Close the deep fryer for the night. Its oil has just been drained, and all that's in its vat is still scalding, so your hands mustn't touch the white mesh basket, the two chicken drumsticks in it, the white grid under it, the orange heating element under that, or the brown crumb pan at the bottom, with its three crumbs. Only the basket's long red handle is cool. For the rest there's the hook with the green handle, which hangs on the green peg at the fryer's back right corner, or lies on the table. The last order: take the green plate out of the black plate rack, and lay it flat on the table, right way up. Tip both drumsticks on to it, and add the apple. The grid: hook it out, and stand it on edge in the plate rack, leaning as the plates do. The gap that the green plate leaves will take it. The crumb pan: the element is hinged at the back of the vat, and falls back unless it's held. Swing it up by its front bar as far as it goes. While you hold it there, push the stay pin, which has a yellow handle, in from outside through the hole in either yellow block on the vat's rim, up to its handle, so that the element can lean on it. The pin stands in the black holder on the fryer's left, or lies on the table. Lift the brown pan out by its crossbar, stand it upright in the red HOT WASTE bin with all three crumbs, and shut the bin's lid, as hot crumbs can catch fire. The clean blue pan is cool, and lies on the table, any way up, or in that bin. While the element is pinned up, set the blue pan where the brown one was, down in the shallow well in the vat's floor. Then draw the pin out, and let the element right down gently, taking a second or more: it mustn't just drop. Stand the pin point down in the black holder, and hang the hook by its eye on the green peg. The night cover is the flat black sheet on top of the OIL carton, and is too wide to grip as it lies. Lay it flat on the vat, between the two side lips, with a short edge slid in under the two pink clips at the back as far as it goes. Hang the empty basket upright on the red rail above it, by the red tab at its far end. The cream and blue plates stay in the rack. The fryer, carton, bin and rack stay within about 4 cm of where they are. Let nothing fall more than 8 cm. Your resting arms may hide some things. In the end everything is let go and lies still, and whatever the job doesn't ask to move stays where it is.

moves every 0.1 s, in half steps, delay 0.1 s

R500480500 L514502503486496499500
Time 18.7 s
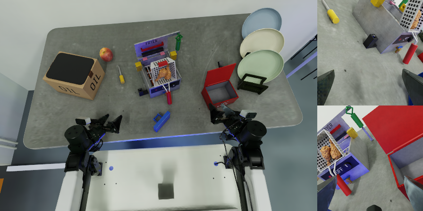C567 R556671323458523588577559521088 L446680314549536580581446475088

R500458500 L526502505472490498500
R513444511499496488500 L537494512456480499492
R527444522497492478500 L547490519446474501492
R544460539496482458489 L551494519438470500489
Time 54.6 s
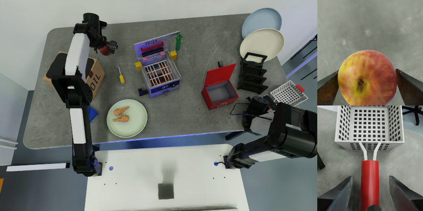C567 R628697328576550541548500412048 L425679409499588548596515475070

hold
hold
hold
R498502498
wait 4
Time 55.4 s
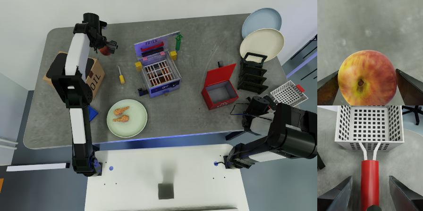C567 R628697328576550541548500412048 L425679409499588548596515475070

R492490498 L511482479500492500490
R488476493 L526462457500484498490
R483456487 L548438423502472498490
R479444483 L560426399504466498490
R475426481 L563438383504460498490
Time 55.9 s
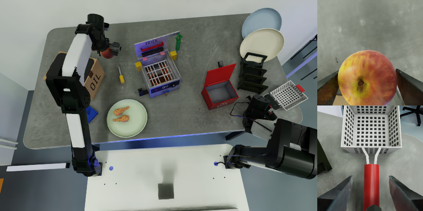C567 R624688327576549543549502413048 L433670394492589546598515488070

R475416477494504502500 L561452377504458498490
R467408488494496502500 L557472371502458498490
R456408501492490500500 L556482367502460500490
R436414526494478500500 L552494365502460500490
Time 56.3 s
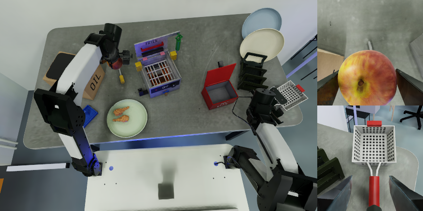C567 R617669327574549546552502415048 L447664369482588543598514511070

R425420542494470500500 L548502363502460500490
R417426553496464500500 L542512360502460500490
R415428557498464498500 L540520360502460500490
R408436561498460498500 L534528360502462500490
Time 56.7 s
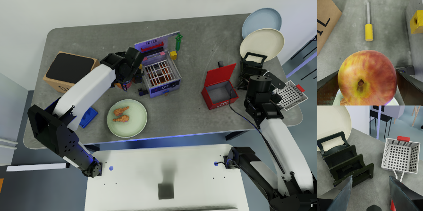C567 R601654338561550562571502429048 L458666342474589538594514532070

R406440565498458498500 L530534359502462500490
R400450570498456498495 L522540363502464502490
R398456572498454498495 L518548367502464502490
R394468574500452498500 L505558410504474502490
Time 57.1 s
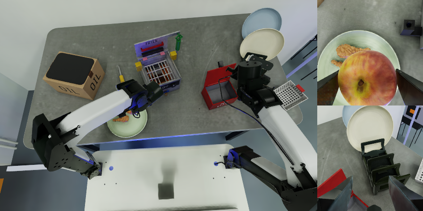C567 R584645349544550574586501449045 L465674319468589533587514547070

R391472578502450498500 L497564452504482500490
R387484580502450498500 L493564486504490500490
R387492580504450498500 L496562496
R387506580504450498500 L496552500
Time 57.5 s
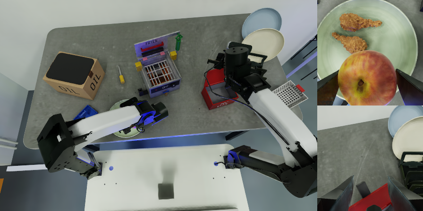C567 R563643364519551584598500478044 L466687310464588530582514556070

R387514580506450498500 L494542500
R389522578506450500495 L494526500
R391530576506450500495 L492514500
R394542572506452500500 L492508498
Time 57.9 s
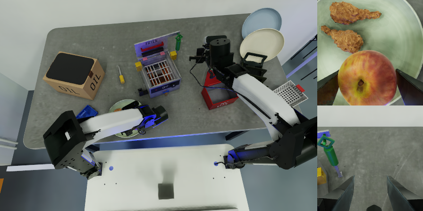C567 R543649379492551585600500509040 L466693310465588531582513556070

R396550568506454498500 L492506498
R421540554506466498500 L492506498500500502514
R444530539506474500500 L492506498498500502514
R471508522506486500500 L494490496498500502511
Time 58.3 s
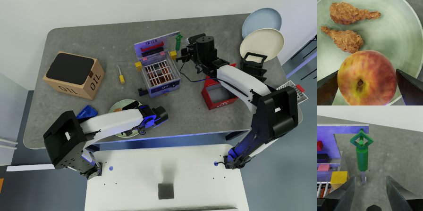C567 R527660390471551581594500534039 L467694310465588531582513556076

R485496511504494500500 L494470494
R496490508 L499440488
R496494506 L499422484
R498498504 L497398482
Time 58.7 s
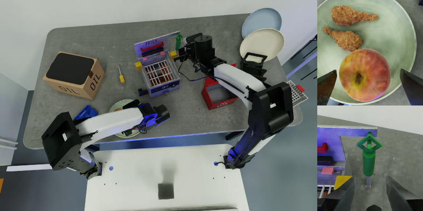C567 R524661391468550580593500537039 L469685309466589532582511556082

R498498504 L495386480498500506500
R496498504 L484420499485520511500
R496498504 L471462516473542516500
R498498504 L466494534465564518494
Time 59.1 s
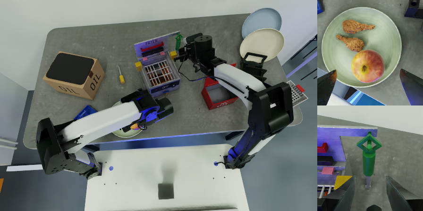C567 R524661391468550580593500537039 L470671309467589530586515549082

R498498504 L470506542463578516494
R498498504 L473512549465584514493
R498498504 L475514547465586512500
R498498504 L475516547467588510494
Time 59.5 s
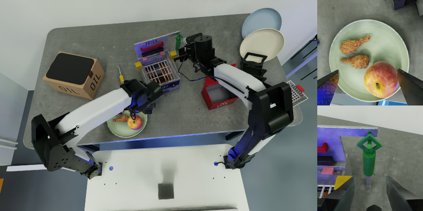C567 R524661391468550580593500537039 L464672320473593523596529496074

R498498504 L475516547471588508495
R498498502 L477516549476590507493
L477516547478592507495
L477518547480592507494
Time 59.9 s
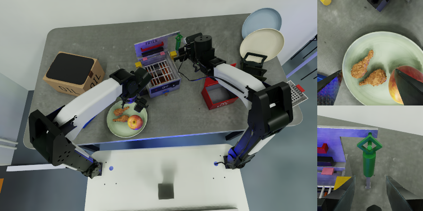C567 R524661392468550580593499538039 L459675330481596520578528443066

L479516547484592507500
L481516549488592505494
L483514551490592505495
L483512551494592506493
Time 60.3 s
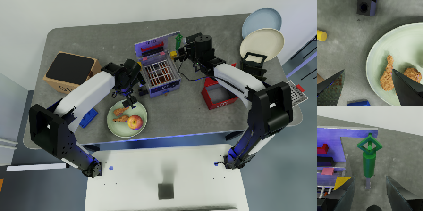C567 R524661391468550580593499538039 L455679340488597520534524409059

L483512549496594506495
L483512549498594506494
L483514549500592508500
L485512547504592508494
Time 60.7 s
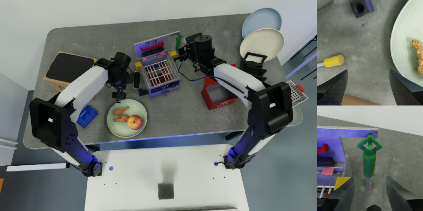C567 R524661391468550580593499538039 L450682350495597523479522405052

L485512547505592510495
L485512549507592512494
L485514547509590515500
L485512547513590517500
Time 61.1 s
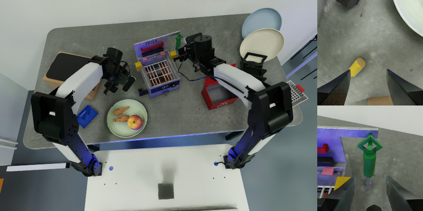C567 R524661391468550580593499538039 L447685359501596528436522426045

L483512547515590519500
L488508537511572515500
L493506526509554513500
L499502510504532506500
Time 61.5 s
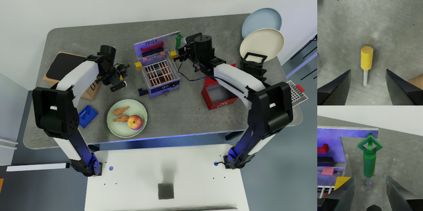C567 R524661391468550580593499538039 L443687368506594535406517470044

L500500500500514502500
L500500494
L500502492
L500502492
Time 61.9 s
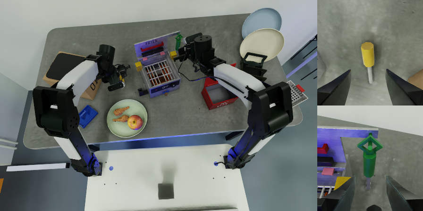C567 R524661391468550580593499538039 L444687369507593536405516475044

L500502492
L500502492
L500502492
L500502494
L498502494
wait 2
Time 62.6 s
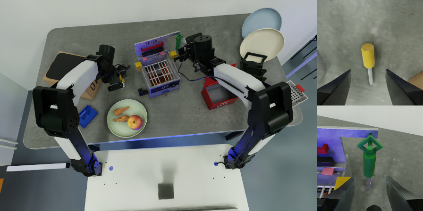C567 R524661391468550580593499538039 L443688368507594535405517475044

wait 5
R495506512 L502510504500500500494
R491512522500502500500 L504524506500500500494
R486524533498504500500 L505540512500500500493
R484528541 L507548516
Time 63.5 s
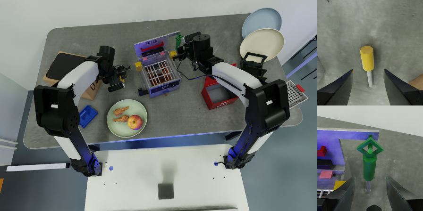C567 R522663395468550581593499537039 L444691369507594534404516475037

R486528543500504500500 L507548520
R486526543 L507546520
R488520533 L505534516
R493516522 L505524512
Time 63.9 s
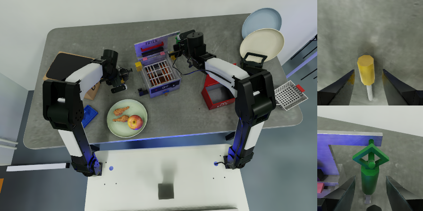C567 R519668403470550581593498536039 L444700372507594534404516475036

R497508512 L504514506
R500504504 L504508504
R500502502498502502461 L504504502500500500465
R500502500498502502461 L502504502500500500465
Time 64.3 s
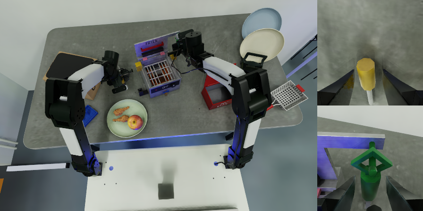C567 R518668405469550581593499536024 L444701372507594534404517476021

R502506500498502500477 L502504502500500500480
R502506500498502500479 L502502502500500500480
R502504500498502500479 L502504502500500500480
R502504500498502500479 L502504502
R502500500 L502492500
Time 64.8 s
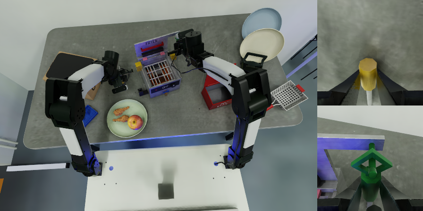C567 R518668405470550581593499536021 L444701372507594534404517476021

R502494500 L502482500
R504490492 L500458494
R505488486 L500438492
R509486476 L499432484502494498490
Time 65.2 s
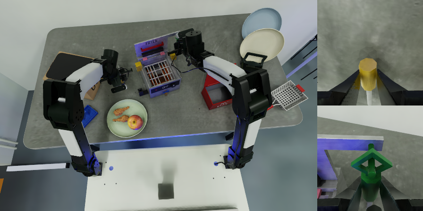C567 R519667404470550581594499535021 L444694371507594534404516475021

R512490469 L497436478500486494490
R516480465 L499458484499464486490
R518466465 L500478494501446478490
R520440463 L500490500502436472490
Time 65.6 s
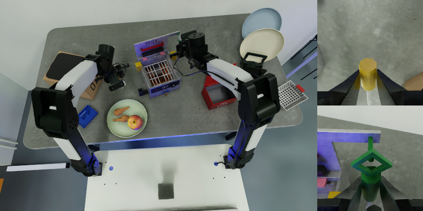C567 R521664398470551581594499535021 L443686368508593535410521462021

R522426463 L502490502504432470490
R516412463 L502490504504430468490
R506404462 L502490504504430466490
R481416439 L502488504504432466490
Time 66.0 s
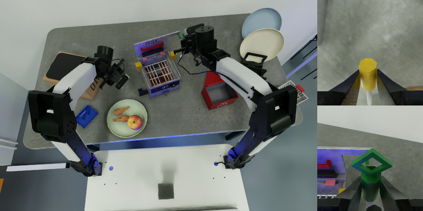C567 R524648392470550581594499535021 L443685367508592539438535430021

R463434418 L504488506504432464490
R430464430 L504488506504432464490
R407482451498502502490 L504488506504432462490
R398514490 L502486506504432462490
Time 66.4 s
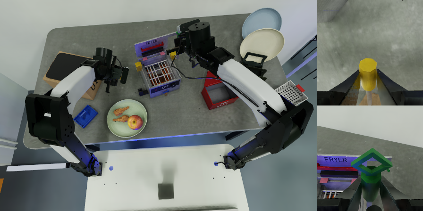C567 R510635378468549581593499537021 L443684366509589544486545412021

R395532518 L504486506504434460490
R420532526 L504486506504434460490
R443520521 L502486508504434458490
R475502515502504504490 L502486508504434458490
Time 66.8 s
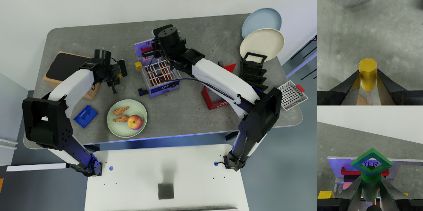C567 R493641381469551581593499536021 L443682366510587548532543416021

R494498506 L502484508504434458490
R502496502 L504484508505436456490
R502496502 L503484510505436456490
R502496502 L501484510505436456490
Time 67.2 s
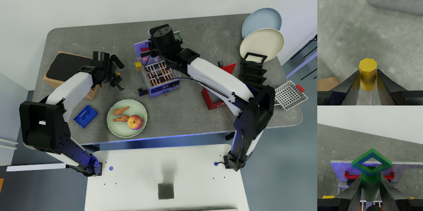C567 R492642381469550581593499536021 L443681365511585552568532434021

R502496502 L502484508505436456490
R504498502 L502482508505438454490
R502498502 L499482510505438454490
L499482510505438452490
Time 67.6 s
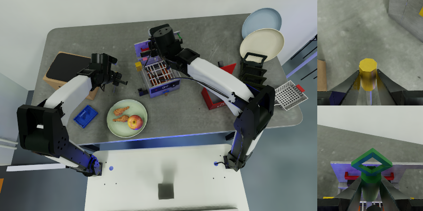C567 R492641382469550581593500536021 L443680365511582556593510466021

L499482510505438452490
L499482510505440452490
L499480510505440452490
L499480510505440450490
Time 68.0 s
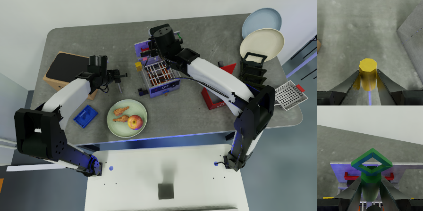C567 R492641382469550581594500535021 L443679364512579560598483503021

L499480510505442450490
L499482510505442450490
L497482510503442450490
L497480510503442448490
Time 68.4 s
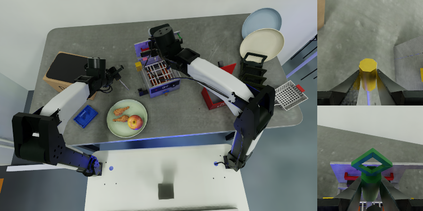C567 R492641382469550581594500535022 L443677364514575564578452540021

L498480508503444448490
L498480508505444448490
L497482510503444448490
L497480510503446448490
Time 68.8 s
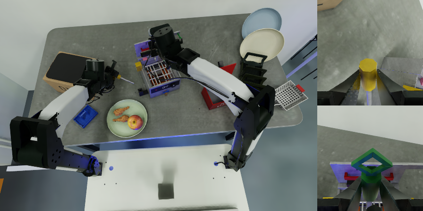C567 R492641382469550581594500535022 L443676364514573567546435560021

L496480508503446446490
L496480508503446446490
L498482508503446446490
L498482508505458456490
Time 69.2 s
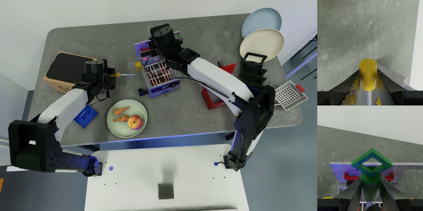C567 R492641382469550581594500535022 L443674363515569571495429570021

L497484510504468468490
L495486510505482482490
L496488508504490494490
L496490508506496498490
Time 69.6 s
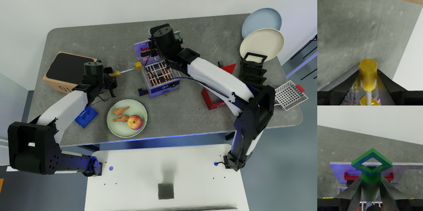C567 R492641382469550581594500535022 L443674363515567573476431568021

L498490508506496500490
L498490508
L498490508
L496490508
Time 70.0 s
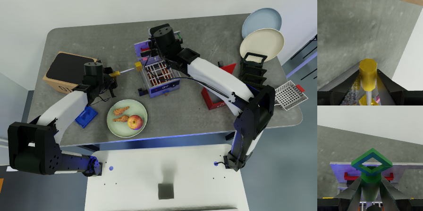C567 R492641382469550581594500535022 L443674363515567573475431568021

L496490508
L498492506
L498492506
L498492506
L498494506
L498494506
L498492506
L498492506
L498492506
L498494506
L496494506
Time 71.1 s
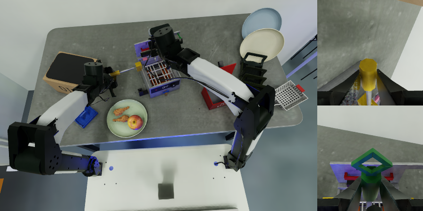C567 R492641382469550581594500535022 L443673364514566574475430567021

L498494504
L498494504
L498494504
L498494504
L498494504
L498494504
L498496504
L500496504
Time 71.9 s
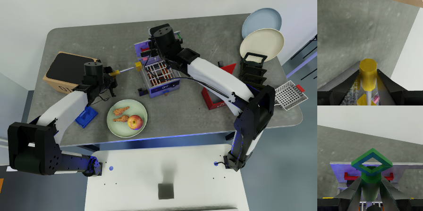C567 R492641382469550581594500535022 L442673364514565574475430567021

hold
hold
R500516500
R500530500
R500552500502500500490
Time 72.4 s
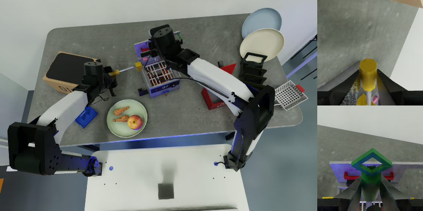C567 R492644382470550581594500535022 L442672364514565575475429566021

R498560502
R496558504
R496550504504500502490
R498536504
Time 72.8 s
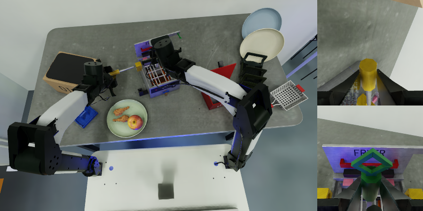C567 R492656381470550581594500535022 L442672364514565575475429566021

R498522504
R498508502
R500504502
R498504506
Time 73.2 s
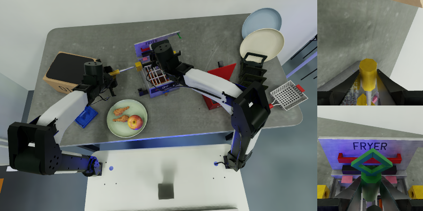C567 R492658382469549582594500535022 L442672365514565575475429566021

R495504510
R493504516
R493502520
R493504518
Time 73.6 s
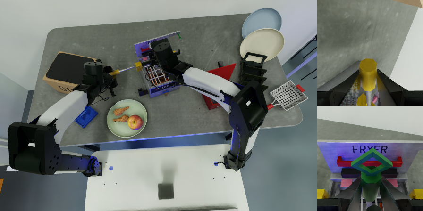C567 R491658384470548582594500534022 L442672365514565575475429566021

R493506512
R494506504
R496506500
R498498500
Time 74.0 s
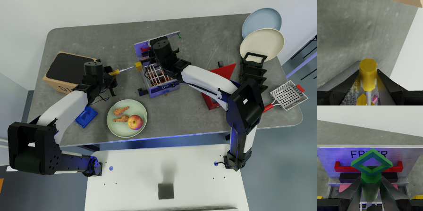C567 R490658386470548582594500534022 L442672365514565575475429566021

R498492500
R498472500
R498454498
R501438490
